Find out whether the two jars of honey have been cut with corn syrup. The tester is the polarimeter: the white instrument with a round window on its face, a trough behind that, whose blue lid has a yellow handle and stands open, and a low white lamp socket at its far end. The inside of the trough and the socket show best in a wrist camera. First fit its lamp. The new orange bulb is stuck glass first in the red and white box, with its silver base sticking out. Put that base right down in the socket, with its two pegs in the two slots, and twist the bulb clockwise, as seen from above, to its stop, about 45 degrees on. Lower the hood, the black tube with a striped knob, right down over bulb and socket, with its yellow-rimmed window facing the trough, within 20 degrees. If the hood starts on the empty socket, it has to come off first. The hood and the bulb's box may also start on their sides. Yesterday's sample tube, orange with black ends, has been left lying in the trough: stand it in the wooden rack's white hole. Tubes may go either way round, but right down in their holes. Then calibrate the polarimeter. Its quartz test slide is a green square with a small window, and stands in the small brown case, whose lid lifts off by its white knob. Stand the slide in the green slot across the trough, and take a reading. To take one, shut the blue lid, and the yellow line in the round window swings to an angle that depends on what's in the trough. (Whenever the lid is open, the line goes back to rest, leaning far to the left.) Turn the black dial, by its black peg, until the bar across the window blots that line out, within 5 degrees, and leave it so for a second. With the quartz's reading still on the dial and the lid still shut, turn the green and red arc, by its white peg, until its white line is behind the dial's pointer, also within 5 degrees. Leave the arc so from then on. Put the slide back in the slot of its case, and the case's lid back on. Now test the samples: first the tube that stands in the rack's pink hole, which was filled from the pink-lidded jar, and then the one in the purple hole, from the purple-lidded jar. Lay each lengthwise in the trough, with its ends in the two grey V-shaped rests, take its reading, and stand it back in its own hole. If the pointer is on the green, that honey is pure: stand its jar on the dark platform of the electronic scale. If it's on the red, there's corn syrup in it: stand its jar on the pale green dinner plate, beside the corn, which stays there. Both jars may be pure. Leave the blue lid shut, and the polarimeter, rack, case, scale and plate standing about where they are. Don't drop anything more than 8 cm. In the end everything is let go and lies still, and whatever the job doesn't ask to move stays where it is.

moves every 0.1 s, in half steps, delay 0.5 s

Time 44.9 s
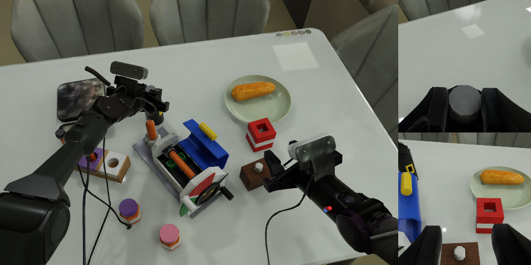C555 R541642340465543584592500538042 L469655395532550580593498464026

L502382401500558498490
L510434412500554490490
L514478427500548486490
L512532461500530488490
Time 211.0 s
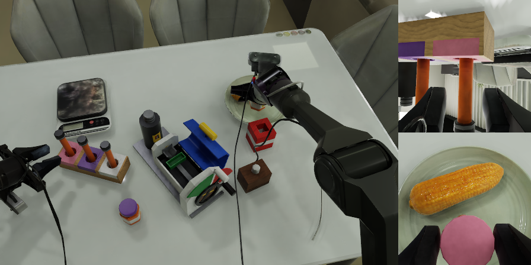C555 R541668399508581559599499488044 L413667353557542571422501563029

R501538496
R501536496
R500536498
R500534498
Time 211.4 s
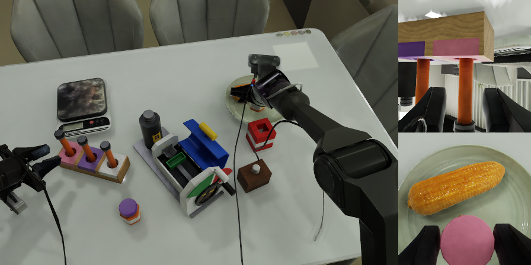C555 R541670400507580559599500488044 L413667353557542571422501563029

R501530496
R501526496
R501522496
R501520496
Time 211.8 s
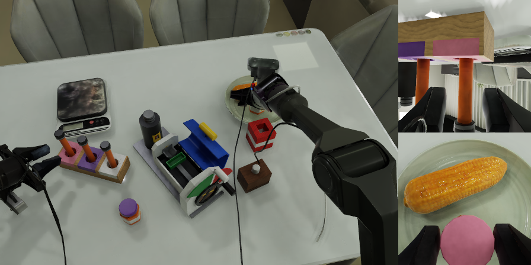C555 R541673400507580559599500488044 L413667353557542571422501563029

R501520496
R501520496
R501516496
R501512496
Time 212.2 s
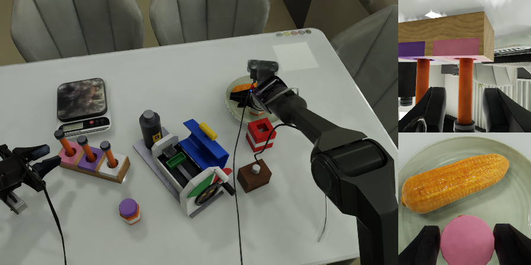C555 R541674400507580559599500488044 L413667353557542571422501563029

R500506498
hold
hold
hold
R500500500500500498517
